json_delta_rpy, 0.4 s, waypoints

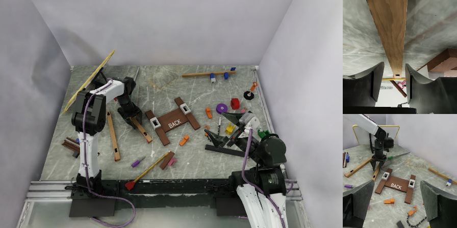R 166 -181 327, 71 70 9, 69 -71 12, 87. L 324 152 22, -20 -16 -97, 61 -79 1, 40. Camera -180 -11 963, 51 -2 -86, -1 -100 1

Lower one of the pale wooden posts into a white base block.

{"right": {"position": {"x": 0.0, "y": 0.0, "z": 0.3}}, "left": {"position": {"x": 0.3, "y": -4.1, "z": -2.3}, "rotation": {"roll": 0.2, "pitch": 0.0, "yaw": 0.2}}}
